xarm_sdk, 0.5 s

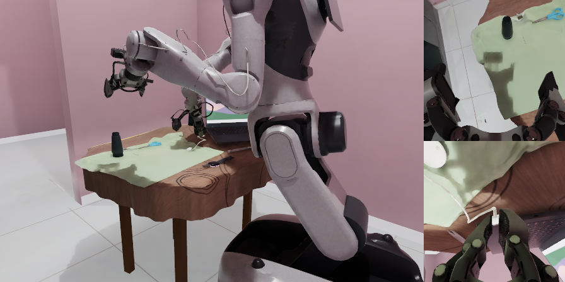R 360 -101 65, -4 -32 -95, 63 -74 23, 8. L 426 315 296, 72 -28 -63, -45 -89 -12, 112. Camera -357 1076 424, 47 -84 -27, -87 -49 1
right.set_servo_cartesian([359.8, -100.6, 64.6, 166.4, 13.3, 37.0])
right.set_gripper_position(54)
left.set_servo_cartesian([426.2, 314.9, 296.5, -169.2, -49.7, -35.0])
left.set_gripper_position(790)

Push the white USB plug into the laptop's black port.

right.set_servo_cartesian([392.1, -156.2, 70.3, 160.0, 12.4, 39.2])
right.set_gripper_position(0)
left.set_servo_cartesian([386.9, 277.2, 271.8, -165.3, -42.1, -49.4])
left.set_gripper_position(716)
